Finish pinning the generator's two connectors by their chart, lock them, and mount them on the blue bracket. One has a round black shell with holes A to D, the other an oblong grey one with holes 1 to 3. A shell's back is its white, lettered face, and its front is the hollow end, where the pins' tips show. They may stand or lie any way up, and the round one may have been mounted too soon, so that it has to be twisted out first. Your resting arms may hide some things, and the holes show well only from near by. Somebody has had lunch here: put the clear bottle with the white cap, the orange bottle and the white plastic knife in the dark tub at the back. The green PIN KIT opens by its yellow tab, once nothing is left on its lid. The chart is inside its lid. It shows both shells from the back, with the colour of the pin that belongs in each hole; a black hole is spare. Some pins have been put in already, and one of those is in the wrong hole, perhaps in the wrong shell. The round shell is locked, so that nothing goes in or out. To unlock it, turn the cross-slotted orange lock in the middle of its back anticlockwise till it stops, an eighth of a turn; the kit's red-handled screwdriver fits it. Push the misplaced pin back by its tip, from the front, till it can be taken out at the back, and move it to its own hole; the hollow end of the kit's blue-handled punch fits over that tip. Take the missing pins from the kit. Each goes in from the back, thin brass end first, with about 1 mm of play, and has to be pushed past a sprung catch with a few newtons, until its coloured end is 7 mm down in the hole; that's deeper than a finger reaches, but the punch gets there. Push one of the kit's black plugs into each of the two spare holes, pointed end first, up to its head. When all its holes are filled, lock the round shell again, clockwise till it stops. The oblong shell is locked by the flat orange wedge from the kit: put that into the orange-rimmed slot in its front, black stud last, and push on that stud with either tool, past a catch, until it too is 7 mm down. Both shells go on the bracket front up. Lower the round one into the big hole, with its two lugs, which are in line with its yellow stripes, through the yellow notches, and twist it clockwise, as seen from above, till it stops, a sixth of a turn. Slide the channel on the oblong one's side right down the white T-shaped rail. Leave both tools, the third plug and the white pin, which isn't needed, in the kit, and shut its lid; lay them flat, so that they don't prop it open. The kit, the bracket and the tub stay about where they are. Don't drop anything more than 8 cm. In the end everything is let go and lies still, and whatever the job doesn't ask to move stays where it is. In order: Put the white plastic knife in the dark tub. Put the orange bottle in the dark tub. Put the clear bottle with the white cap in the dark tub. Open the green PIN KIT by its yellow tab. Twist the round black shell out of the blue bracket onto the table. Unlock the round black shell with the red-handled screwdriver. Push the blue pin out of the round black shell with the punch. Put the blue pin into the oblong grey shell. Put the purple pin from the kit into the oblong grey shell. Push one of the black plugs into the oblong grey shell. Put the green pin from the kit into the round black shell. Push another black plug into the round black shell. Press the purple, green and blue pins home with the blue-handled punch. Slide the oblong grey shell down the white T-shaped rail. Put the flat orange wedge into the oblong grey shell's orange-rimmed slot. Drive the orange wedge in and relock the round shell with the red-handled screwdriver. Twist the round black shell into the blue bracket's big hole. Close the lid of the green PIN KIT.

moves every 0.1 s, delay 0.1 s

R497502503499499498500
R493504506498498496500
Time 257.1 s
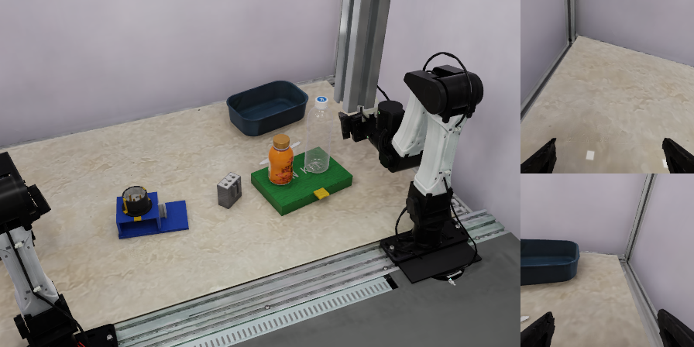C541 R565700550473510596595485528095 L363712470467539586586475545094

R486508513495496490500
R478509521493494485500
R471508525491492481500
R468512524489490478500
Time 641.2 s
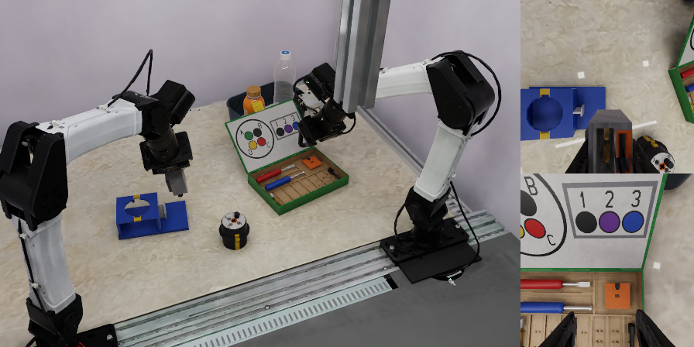C541 R533709524469586541583503556055 L455693477502589546597487522032

R513521501498501495500 L484519505504499513490
R513522500498502496500 L487520504503499511490
R513521499498501496500 L490518504502500509490
R513518498499501496500 L491518503502500507490
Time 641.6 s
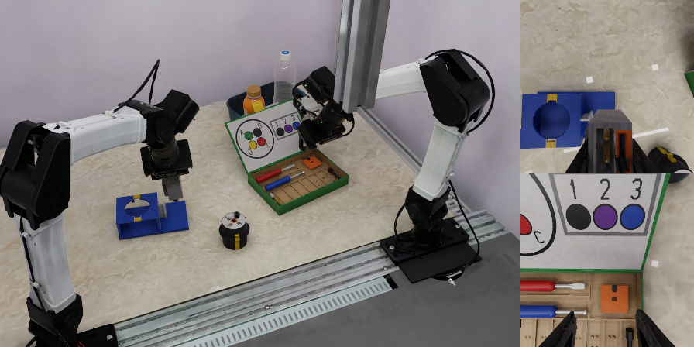C541 R533713524471587540583502556055 L453698478495587548597494522032

R512516498499501496500 L491517502501500507490
R512515497498502496500 L491516501501500506490
R513514497498502496500 L491515501501500506490
R513513497498502496500 L491515500501500506490
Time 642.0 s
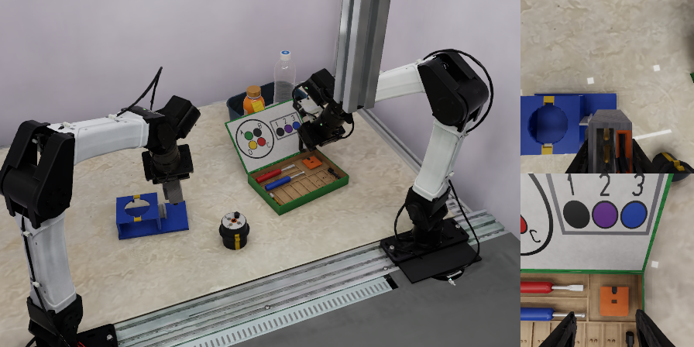C541 R533714525470586541583502556055 L453701478494587549597494522032

R513512496498502496500 L491514500501500506490
R513512496498502496500 L491513500501500506490
R514513496498502496500 L491511500501500506490
R512511497498502496500 L491509500501500506490
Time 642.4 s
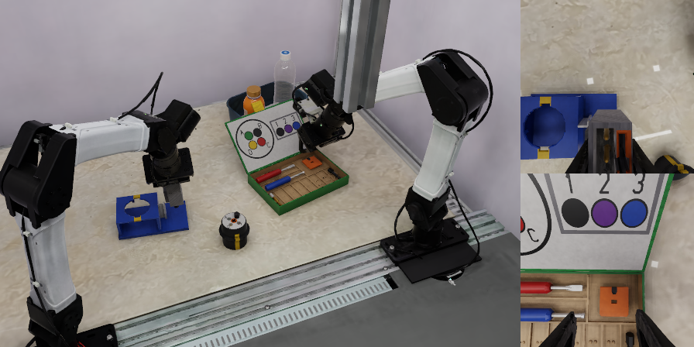C541 R534715524471587540583501556055 L453703478494587549597494522032

R509506499499501497500 L491508500500500506490
R504501500 L491508499500500506490
R502501499 L491508499500500506490
R501501499 L491507499500499506490
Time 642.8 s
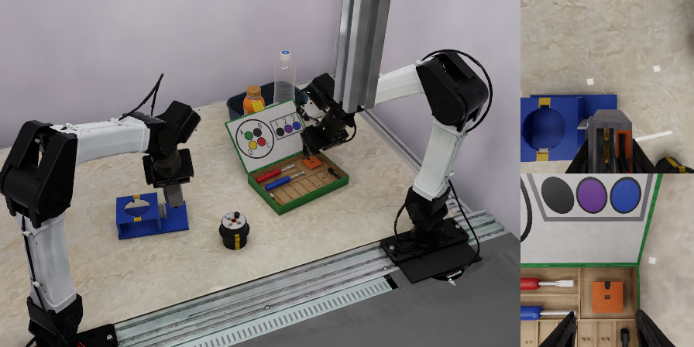C541 R536717524474588540584500555055 L452704479493587549598495521032

R501501498 L494504499500499504490
R501501498 L496501500
R501501498
hold
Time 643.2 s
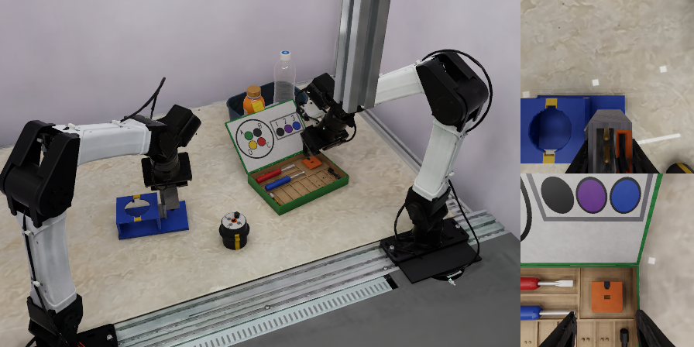C541 R536717524474588540583500555055 L450705478489586549598499522032

hold
hold
hold
hold
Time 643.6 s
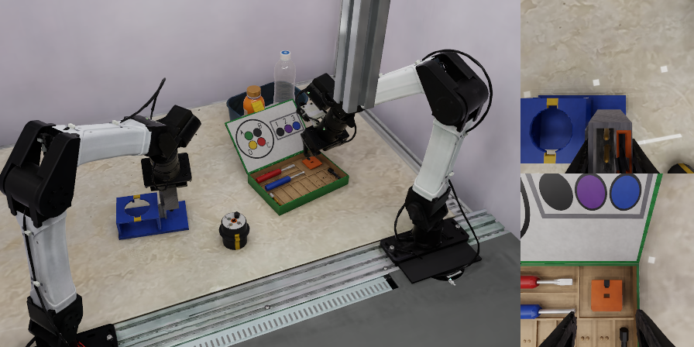C541 R536717524474588540583499555055 L450705478489586549598500522032

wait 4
R500505500 L501505500498500501490
R500510500500501501500 L501511501497500502490
R500516501 L501511500497500502490
R498517503 L501510500497500501490
R495516506502501503500 L501506501
R495513507502501503500 L501504501
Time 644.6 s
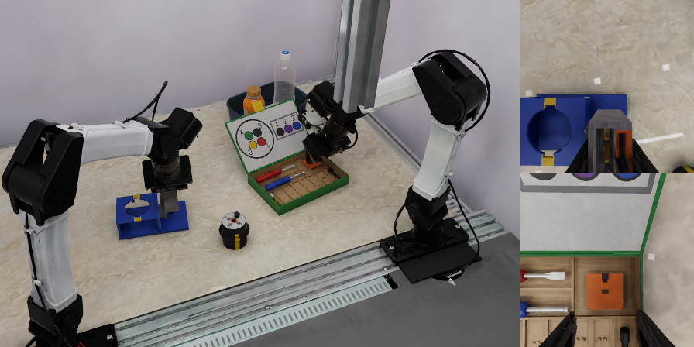C541 R538722522476589538583499555055 L450707478488587548598501522032

R494506507503501503500 L501504501
R494504508503501503500 L501504501
R494504507502501503500 L501503501
R495507506502501503500 L501502501
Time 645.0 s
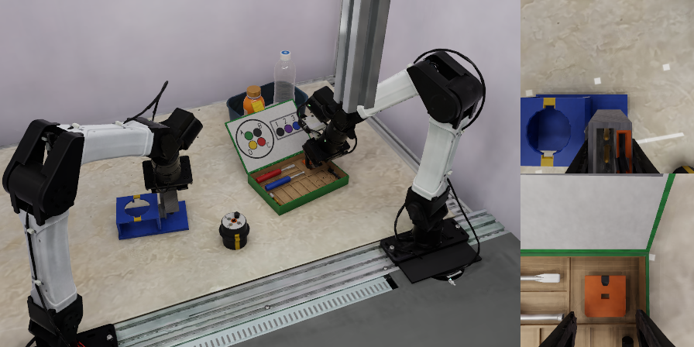C541 R538725523475589539583499555055 L450708478488587547598502522032

R496508505
R496506505
R495504506 L500498500
R495502506 L500498500
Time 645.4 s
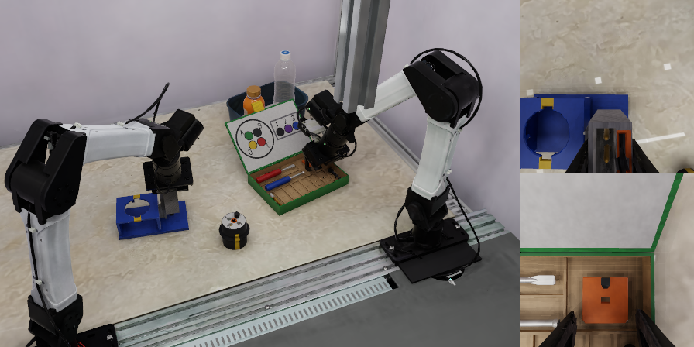C541 R538728523475589539583499555055 L450709479488587547598502522032

R496502505 L500498500
R497501504 L500498500
R497501504
R498501504
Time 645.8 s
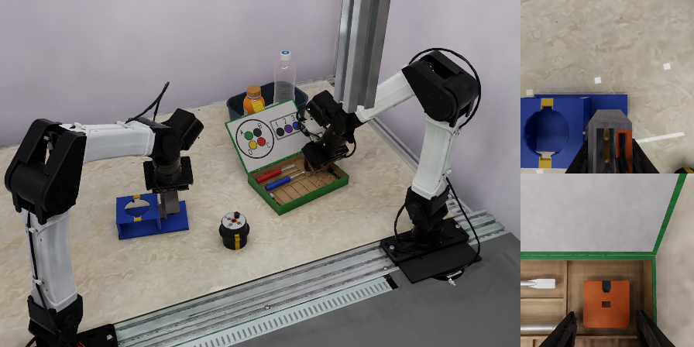C541 R537728523475588539583499555055 L451708479488587547598502522032

R498501504
R498500503500501501460
R499500502500501501460
R499499502500501501460
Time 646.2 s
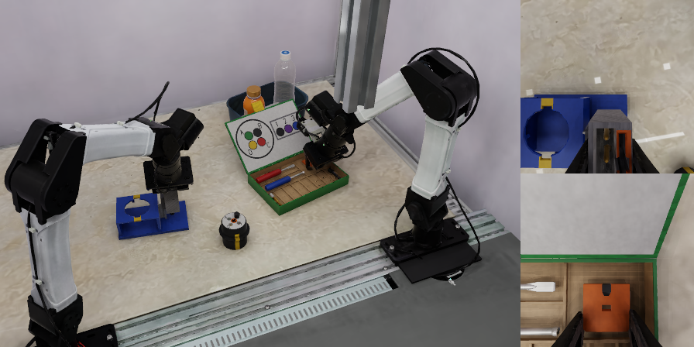C541 R537728523474588540583500555040 L451708479488588547598502522032

R499499501500501501462
R499499501500500500462
R499499500500500500462
hold
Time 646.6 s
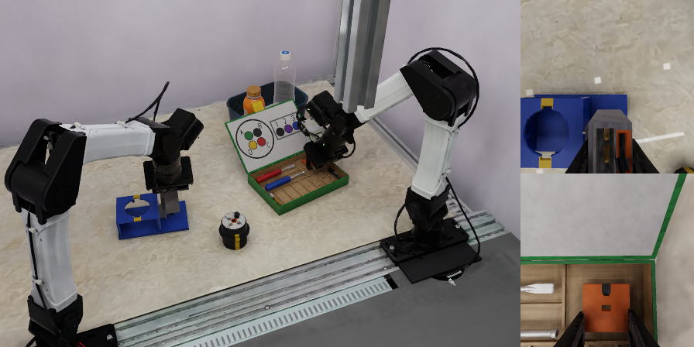C541 R537728524474588540584500555039 L451708479488588547598502522032

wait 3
R499486500 L500501499
R499476500 L500503499
R499473500 L500503499
R499467501 L500506499501500500490
R499467500 L500508499
R500469499 L500509499
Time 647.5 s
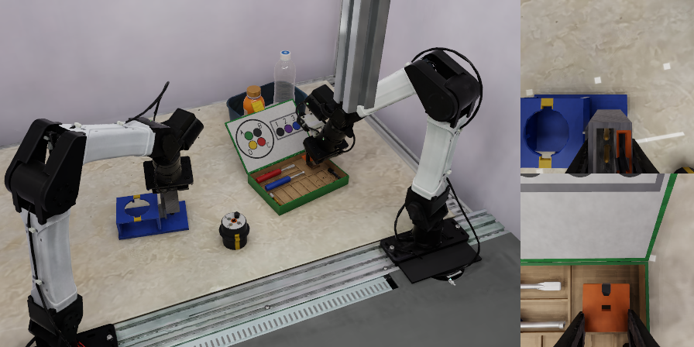C541 R537724524475589539584500555039 L451708479488588547598502522032

R500472499 L499511499
R501476499 L499511499501500499490
R500478499 L498513500
R500478499 L498514500502500499490
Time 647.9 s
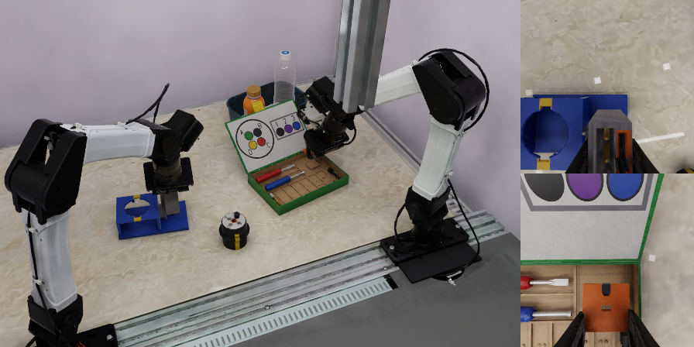C541 R537719524475589538584500555039 L450709479488587547598501522032

R499477500 L498515500
R499479501502500502490 L499515500
R499482501502500502490 L499513500
R499485501502500502490 L499510500
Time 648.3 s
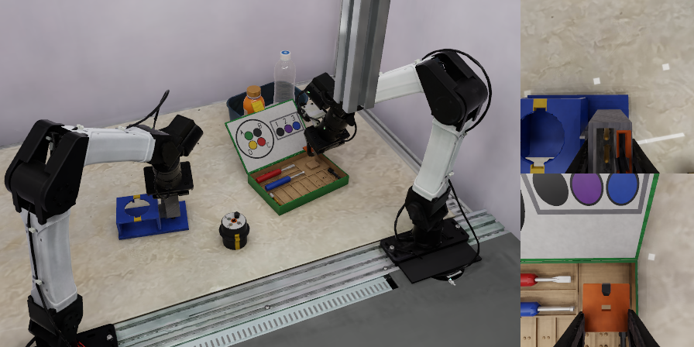C541 R537717524476589538584499554039 L450712478489587548598501522032

R499486500502500502490 L499509500
R498485501503500502490 L499508500
R498486502503500503490 L499508500
R498490502 L499508500
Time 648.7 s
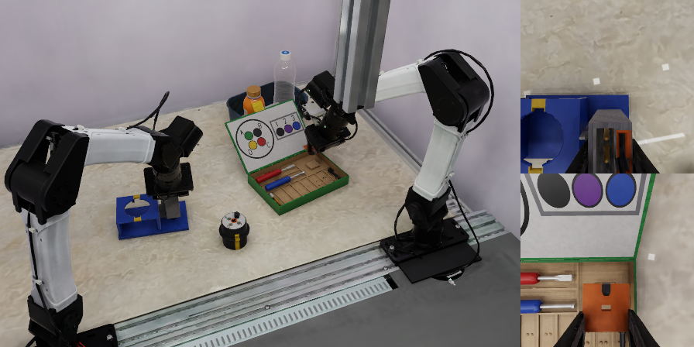C541 R537715524475589539584500554039 L450712478489587548598501521032

R499497501 L499508500
L499506500
R500502500 L499504500
R500502500
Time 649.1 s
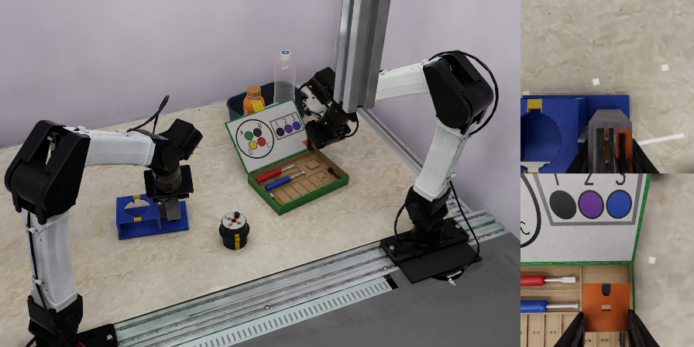C541 R537713524474588540584500554039 L450714478489587549598500521032

R500502500
R500502500
R500502500
R500502500
R500502500
R500502500
R500502500
R493502499500497501490 L500501500501499500525
R488502499501495503490 L500501500501499500525
R473502498503491508490 L500501500501499500524
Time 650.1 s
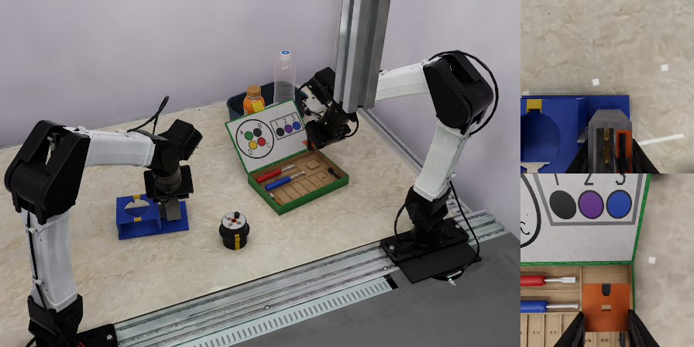C541 R537713524474588540584500554039 L450714478490587549598500521043

R460502497505486512490 L500498501
R449501493506481516490 L500497501
R445502489506478517490 L500497501
R458502490505482513490 L500497501
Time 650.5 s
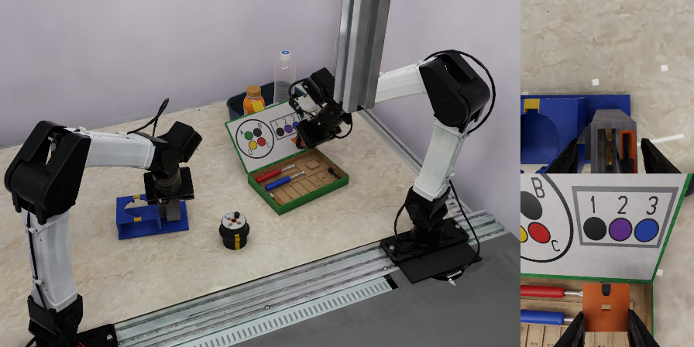C541 R528712525462582542579506561039 L450715478490586549598500521055

R457499488506482514490 L502487496
R456496485507481515490 L503476490500500500500
R452495480508478517490 L504466487
R450493477509476518490 L505456485
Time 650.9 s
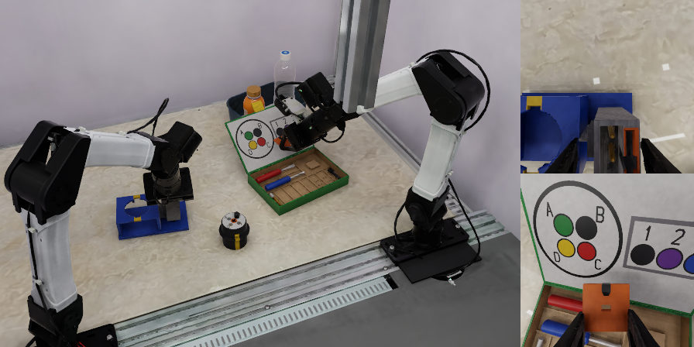C541 R516711522446574539568512572039 L450715477489587548598501522055

R451489474510475519490 L509451486503500496500
R452486472511475520490 L510453487503500493500
R455483469512475520490 L516458490504500488500
R458481467512475520490 L523460493504501483500
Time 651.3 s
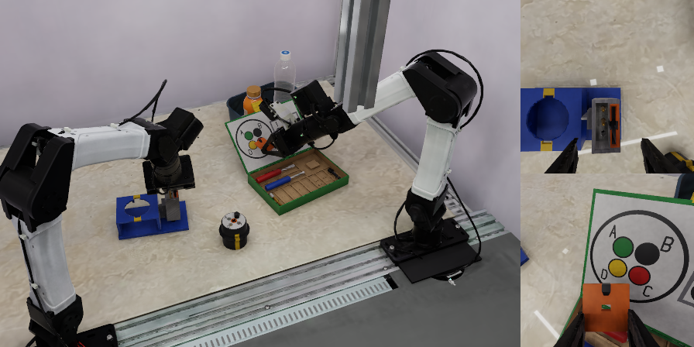C541 R504709516428562532551515585039 L453703475492586551598496522055

R462480464513475520490 L532459495505503477494
R465478462513474520490 L538456497506505473494
R470478459514475520490 L541451498507506471477
R473477458514475520490 L544447500508507470481
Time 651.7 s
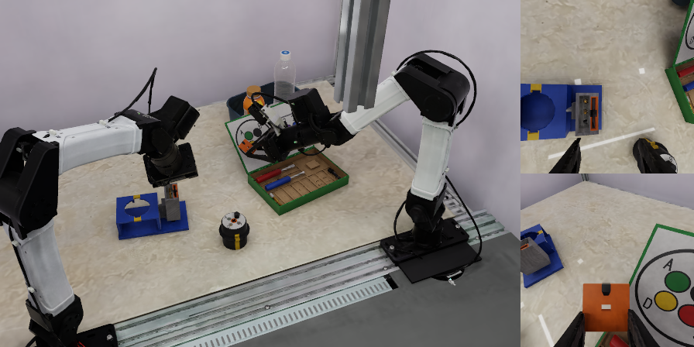C541 R493704508414546522531513594039 L458695474506584553596480521047

R481482466511480516490 L537455500507506476488
R484481464511480516490 L536452499507507476500
R487481463512480516490 L534451497507507476500
R490486466510483513490 L529456497507507479500
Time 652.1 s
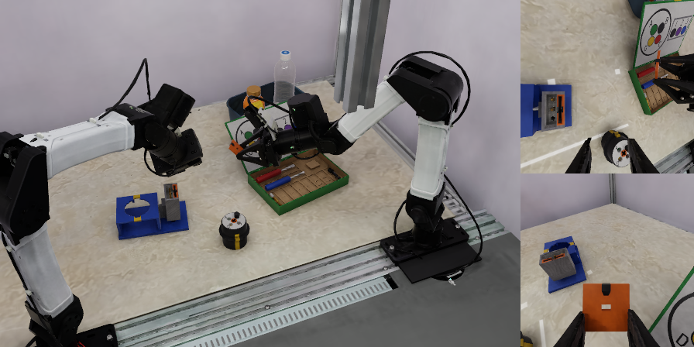C541 R488699500406531511514508599039 L466686474524579556590461516032

R491486463510482513490 L525458497507506481500
R494486465510483513490 L522463497506506485500
R496488467509484512490 L519469497505505487500
R498491470508486510490 L518477501504504490500
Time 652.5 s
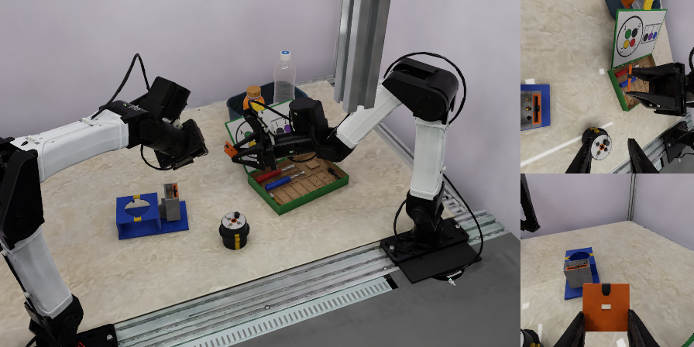C541 R485695493402520500500502600039 L470680474535573558585449513032

R499493475507489508490 L518482504505504492500
R500495478506491506490 L517486506505503493500
R501498482505492504490 L516487506504503494500
R502501485504494503490 L516491506503503495500
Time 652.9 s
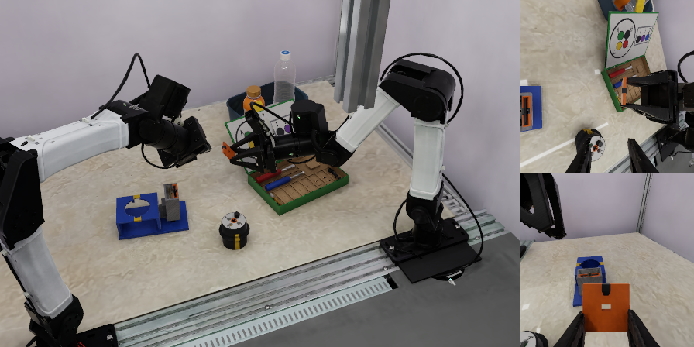C541 R484692488401514494494497600039 L472678475538571559583446511032

R502503487503495502490 L516495506502503496500
R502504488502495501490 L516496507502503496500
R502505489502495500490 L516496507503503496500
R502505489502495500490 L516494508503503495500
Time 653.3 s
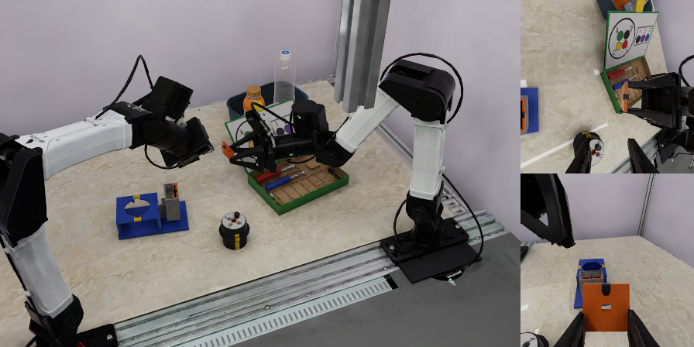C541 R484691487401512493492495600039 L473680476538571559583446511032

R502505490501496500490 L515492506503503495500
R502504492 L513492504502503496500
R501501496 L512491502502503496500
L512491502502503496500
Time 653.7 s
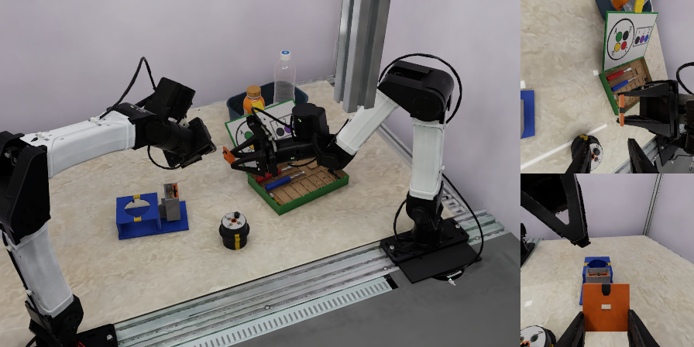C541 R485693485401513489488494599039 L474681477539571559583445511032

R500498501 L512490502502503496500
L511490502502503496500
L510491501502503496500
L507494500502502497500
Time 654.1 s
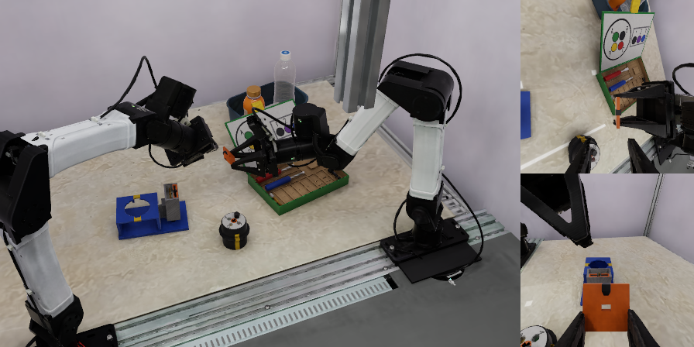C541 R485693484401512489488494599039 L476680478541569559582444509032

L504497500
L501499500
hold
hold
